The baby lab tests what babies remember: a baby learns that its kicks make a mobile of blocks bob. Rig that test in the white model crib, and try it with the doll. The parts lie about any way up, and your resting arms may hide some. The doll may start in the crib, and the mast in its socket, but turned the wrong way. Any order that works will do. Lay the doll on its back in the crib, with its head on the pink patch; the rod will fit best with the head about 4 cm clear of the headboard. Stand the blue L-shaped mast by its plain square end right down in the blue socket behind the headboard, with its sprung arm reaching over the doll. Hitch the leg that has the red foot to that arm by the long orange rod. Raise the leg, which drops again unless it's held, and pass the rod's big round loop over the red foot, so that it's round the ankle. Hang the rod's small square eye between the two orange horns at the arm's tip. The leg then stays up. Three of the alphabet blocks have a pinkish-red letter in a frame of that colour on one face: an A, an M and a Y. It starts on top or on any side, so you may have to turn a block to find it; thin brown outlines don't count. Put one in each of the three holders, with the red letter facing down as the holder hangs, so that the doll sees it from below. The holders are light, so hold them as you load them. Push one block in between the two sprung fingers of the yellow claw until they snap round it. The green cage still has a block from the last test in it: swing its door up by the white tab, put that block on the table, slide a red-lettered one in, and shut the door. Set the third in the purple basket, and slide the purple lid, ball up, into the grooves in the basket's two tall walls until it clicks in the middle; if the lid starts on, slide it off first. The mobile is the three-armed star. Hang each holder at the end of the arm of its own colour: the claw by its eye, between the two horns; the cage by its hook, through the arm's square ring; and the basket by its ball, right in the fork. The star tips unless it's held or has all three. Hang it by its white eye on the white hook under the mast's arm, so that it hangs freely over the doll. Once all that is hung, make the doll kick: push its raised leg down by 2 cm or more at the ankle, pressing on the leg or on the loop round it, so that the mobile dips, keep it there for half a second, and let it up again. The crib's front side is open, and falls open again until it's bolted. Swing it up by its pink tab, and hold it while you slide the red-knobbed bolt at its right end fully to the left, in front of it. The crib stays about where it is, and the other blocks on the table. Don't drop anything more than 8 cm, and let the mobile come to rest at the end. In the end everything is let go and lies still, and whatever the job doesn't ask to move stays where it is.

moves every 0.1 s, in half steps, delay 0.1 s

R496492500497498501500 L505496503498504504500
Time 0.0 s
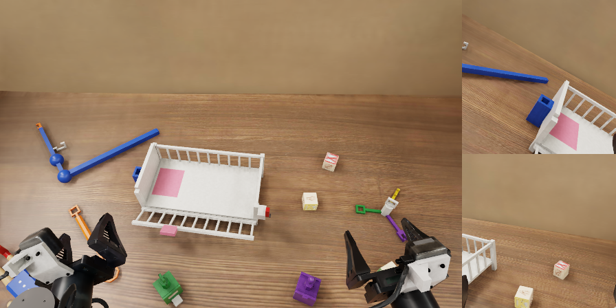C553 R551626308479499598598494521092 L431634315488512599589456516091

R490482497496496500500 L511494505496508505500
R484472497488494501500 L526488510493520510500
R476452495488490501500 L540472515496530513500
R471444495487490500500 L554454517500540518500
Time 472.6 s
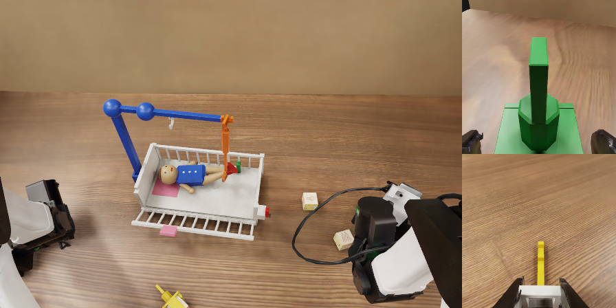C553 R582666341558535574579500438022 L361670312407526473472500596064

hold
hold
hold
hold
L499498502500500500463
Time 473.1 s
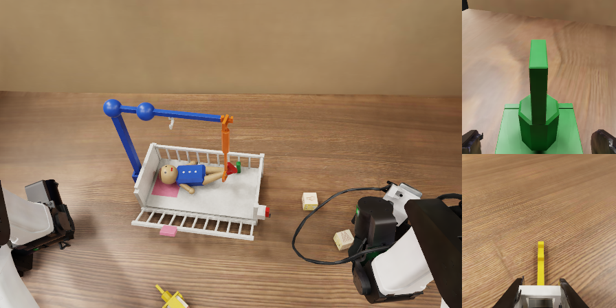C553 R582666341558535574579500438022 L361670312407526473472500596064

L499496502502500501463
L499496502502500501481
L499496502500500500489
L500498500500500500489
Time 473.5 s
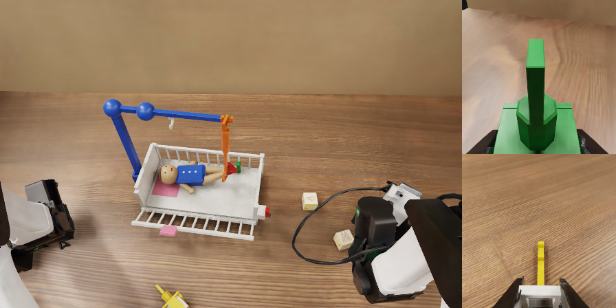C553 R582665341558535574579500438022 L361670313407526473472500596039

L500498500500500500489
hold
R499486502503500499490 L503472504504502502490
R500472504506500501490 L508448506507504503490
R497462505507500499490 L534450494499512502490
R493458505507498499490 L558470477490522497490
R494470504 L555494478487520496490
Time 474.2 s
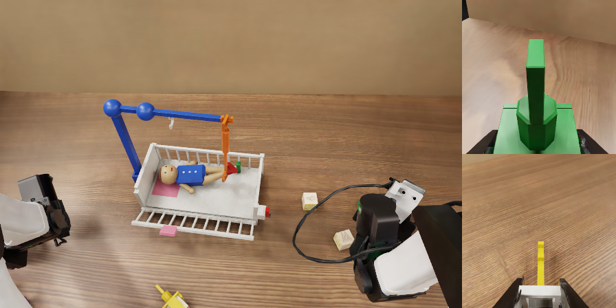C553 R582661342558533575579502438022 L364662311406526478477497597039

R488468503503496499490 L560494496488528497490
R479470501500492500490 L567486513496536498490
R481472502501492498490 L556490514495532497490
R473472505501488498490 L557488515492534498490
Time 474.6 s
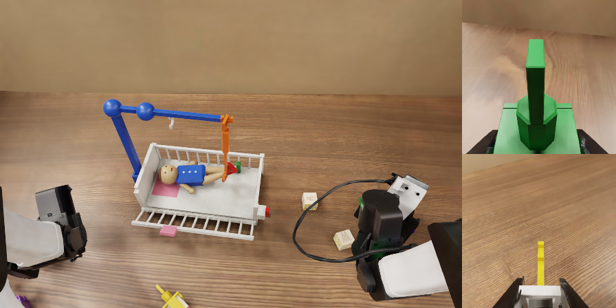C553 R580655342557532576580503440022 L375659310404525494493497600039

R465480503498482499490 L565488516494538499490
R466482506498484499490 L557492515494532499490
R462480506498480499490 L558488517494534499490
R456480508498476499490 L568488520496538498490
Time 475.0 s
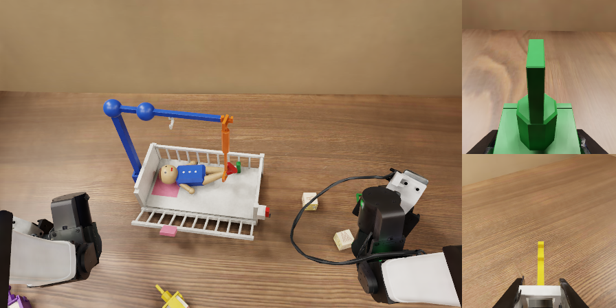C553 R577652341553532578582502443022 L383656312404525510510498599039

R461480508500478500490 L558490517498532499490
R456482508498478499490 L563488517498532499490
R453484506496476500490 L570488516498536499490
R457484506498478499490 L560490514498532499490
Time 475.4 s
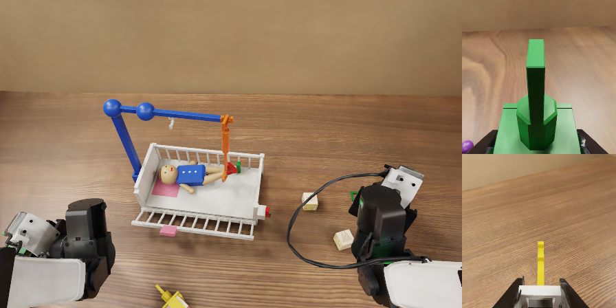C553 R572649342546533582587501451022 L395652315408525529529496596039

R457476510502478501490 L563490513498532499490
R453478510500476500490 L572492513496538500490
R457480510500478500490 L563492513496532500490
R455474511500476500490 L565492512496532500490
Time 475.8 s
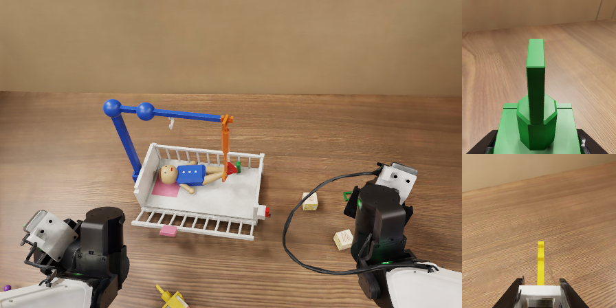C553 R568645342539532586591502458022 L405649317415524546546494588039

R452472512500476500490 L574494512493536501490
R455470514503478499490 L562494510497532501490
R451462518504476500490 L565492509497532501490
R448460519504474500490 L574494507493536501490
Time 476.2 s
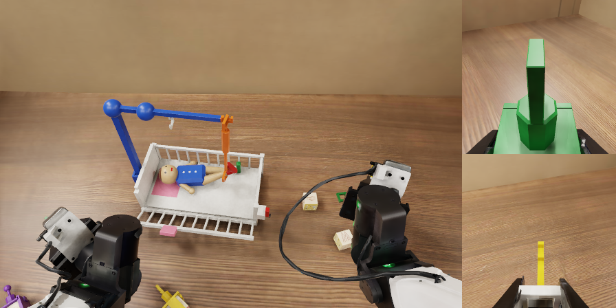C553 R564644341533534588594500465022 L415646318424523561561494579039

R453460519505478503490 L564496506493532501490
R451456518505476503490 L566492510497532501490
R448456519504476502490 L575492510495536502490
R453458519504478500490 L564498506492532503490
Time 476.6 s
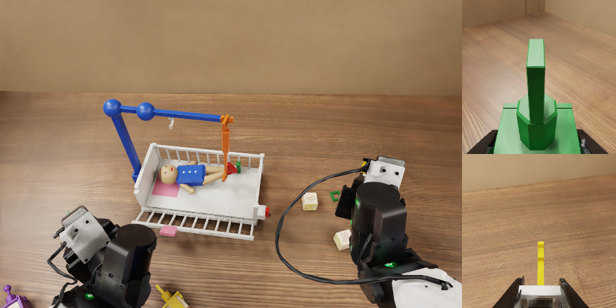C553 R559640341525535590596500473022 L427644319437524574575495566039

R450454520506476501490 L568492506495534502490
R447456517504474500490 L578490509495538502490
R453458515506478501490 L567492508494532504490
R450454516506476501490 L571492510494534504490
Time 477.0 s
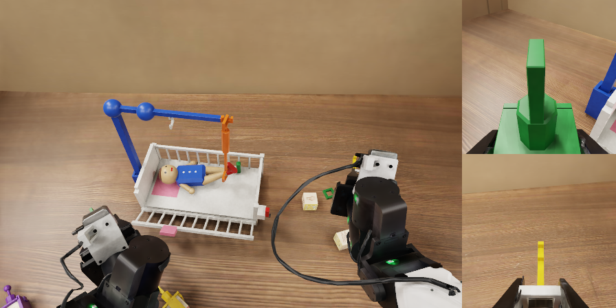C553 R554636342518534592598500481022 L437642320451524584586496551039

R447454517504474502490 L582486511494538504490
R453458515504478502490 L573484511496532503490
R448452515508476502490 L578478513497534501490
R445452513506474501490 L588470516500538500490
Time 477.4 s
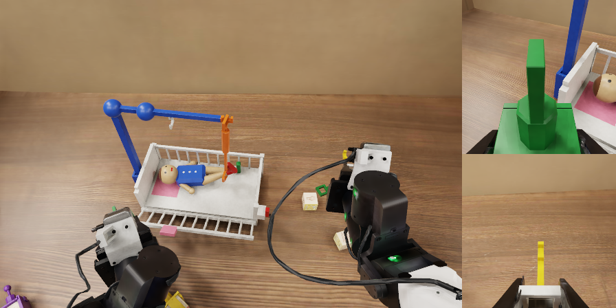C553 R549633343510535593599500490022 L448642320467526591594500535039

R451458514504476500490 L579470516501534498490
R451452514505476503490 L585468517500536500490
R446450514505474503490 L595468515500540500490
R450454511505476503490 L584468514499536497490
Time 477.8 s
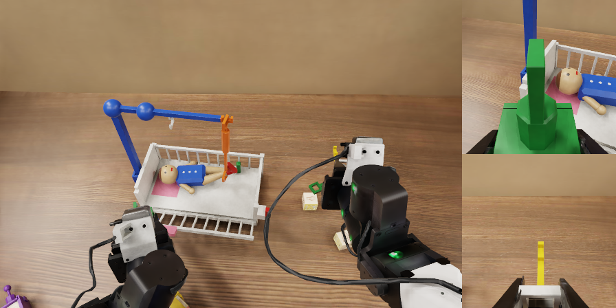C553 R545630343503536593600500497022 L457639321481525595598499520039

R447450512506476501490 L589472514497538501490
R446452511506474501490 L598470514497542501490
R450454511506476501490 L590472512500538500490
R449452509505476503490 L594472512500540500490
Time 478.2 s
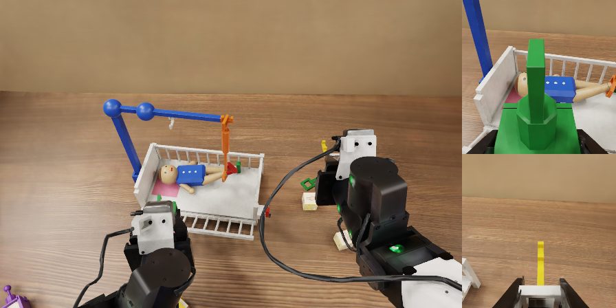C553 R540626344494535593600500506022 L469636322499526597600500501039

R445450509505474503490 L601472511499544502490
R449450509505476503490 L589472510500538500490
R447448508506474501490 L591470509501540498490
R443448508506472501490 L595470511500542500490
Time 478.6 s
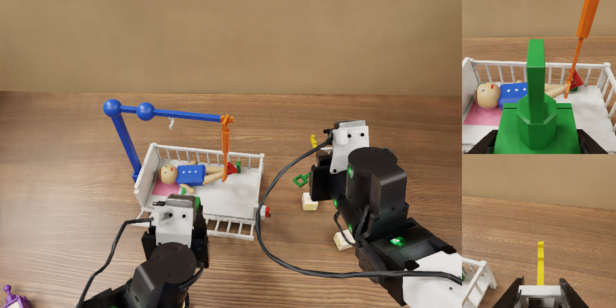C553 R535622345488536592599500513022 L477634323512526596599500487039

R437440507508470502490 L602468510500546500490
R432440507505468503490 L603466508501546498490
R432442507505468503490 L598470505501544498490
R432446507504468502490 L591472504499540497490
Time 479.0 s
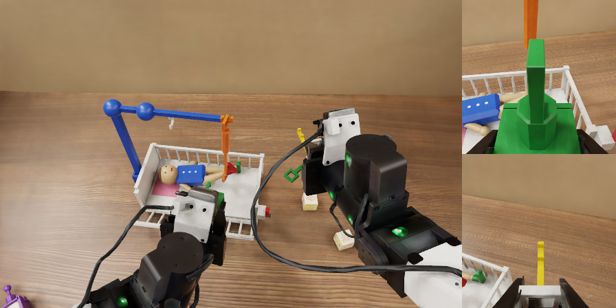C553 R529616345477535591597500524022 L489631324530527591595501468039

R446462507504474502490 L570476503499530497490
R448470506502474501490 L563476504502526496490
R448476506500476500490 L557480506501524498490
R450474507501476498490 L554482508501522498490
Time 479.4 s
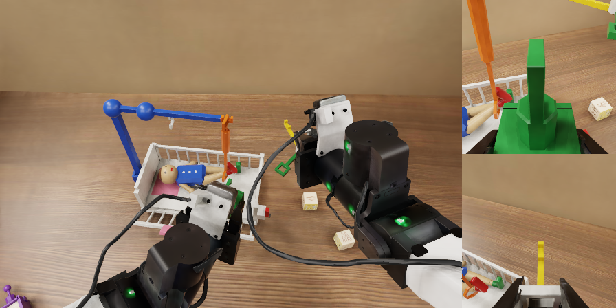C553 R524611345469535589594500533022 L496629324541528587590501457039

R453474506503478499490 L548480510501518498490
R458478504502480501490 L542482514502514496490
R458480504500480500490 L539482517500512496490
R462484504500482500490 L535484515500510496490
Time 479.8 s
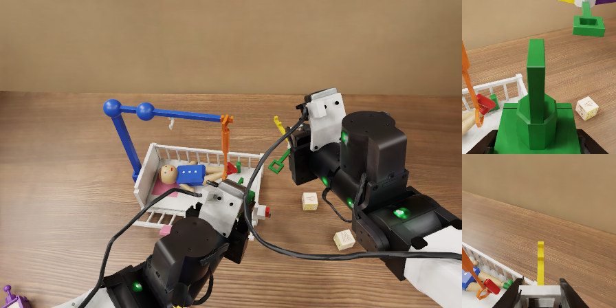C553 R520608345463535586592500539022 L500629324546528584587501451039

R462484504500482500490 L532482516502508496490
R461486503500482500490 L531484519502508496490
R459486502500480500490 L529482523502506496490
R463488502500482500490 L526480519503506495490
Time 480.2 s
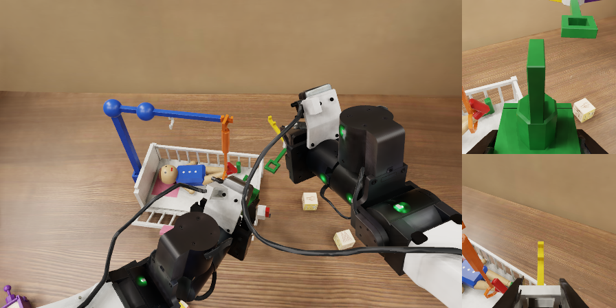C553 R518608345460535584590500543022 L501629326547528583587501450039

R470490503500486500490 L525480512503506495490
R473490505502488501490 L523484511502506496490
R475490506502490501490 L522484510502504496490
R478490505502490501490 L522484510
